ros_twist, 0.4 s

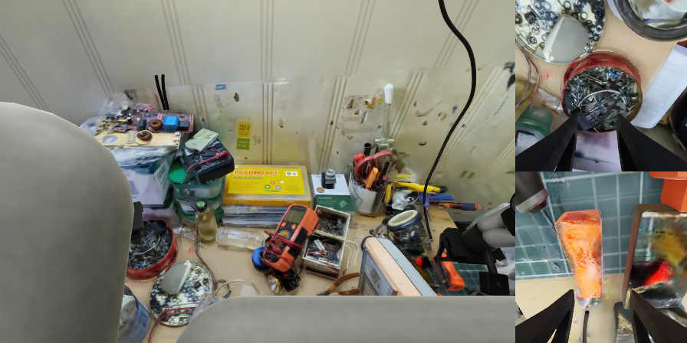R 354 -412 73, 9 3 -100, 9 99 4, 45. L 341 346 177, 4 2 -100, -31 95 0, 33. Base. Camera 64 62 681, 70 1 -72, 0 -100 -1

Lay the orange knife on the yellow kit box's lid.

right_twist: {linear: {x: -0.045, y: -0.022, z: -0.008}, angular: {x: -0.06, y: 0.05, z: 0.16}}
right_gripper: {position: 0.046}
left_twist: {linear: {x: 0.000, y: 0.000, z: 0.000}, angular: {x: 0.00, y: 0.00, z: 0.00}}
left_gripper: {position: 0.033}
cmd_vel: {linear: {x: 0.000, y: 0.000}, angular: {z: 0.000}}
